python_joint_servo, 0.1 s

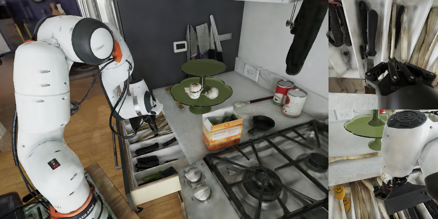R joints 7 20 12 -139 -36 164 72, 466 181 -106, 13 -5 -99, 36 93 0, 12. Camera 44 -484 584, 50 66 -56, 75 -66 -11
arm.servo_j([0.123, 0.345, 0.206, -2.433, -0.626, 2.856, 1.264])
arm.gripper.move(0.012)

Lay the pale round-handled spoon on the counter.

arm.servo_j([0.123, 0.344, 0.206, -2.434, -0.626, 2.856, 1.260])
arm.gripper.move(0.000)
